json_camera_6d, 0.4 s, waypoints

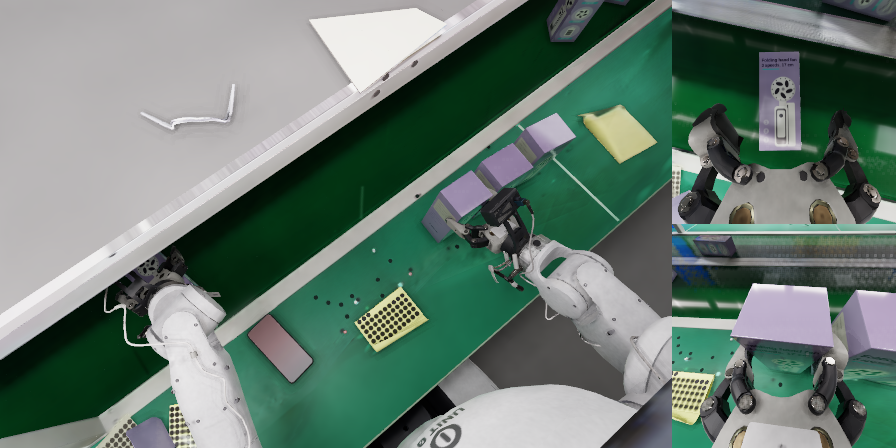R 260 -35 825, -62 -56 55, 75 -63 20, 85. L -374 102 817, -59 -22 78, 61 -75 25, 120. Camera 919, 0 -31 -95
{"right": {"position": [0.260, -0.035, 0.825], "rotation": [-0.229, -0.535, -0.813, 0.749, -0.630, 0.204], "gripper": 0.085}, "left": {"position": [-0.374, 0.102, 0.817], "rotation": [-0.531, -0.625, -0.572, 0.611, -0.750, 0.253], "gripper": 0.120}}

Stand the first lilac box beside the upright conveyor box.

{"right": {"position": [0.259, -0.035, 0.826], "rotation": [-0.231, -0.531, -0.815, 0.746, -0.634, 0.201], "gripper": 0.045}, "left": {"position": [-0.377, 0.101, 0.817], "rotation": [-0.542, -0.619, -0.569, 0.604, -0.757, 0.248], "gripper": 0.120}}
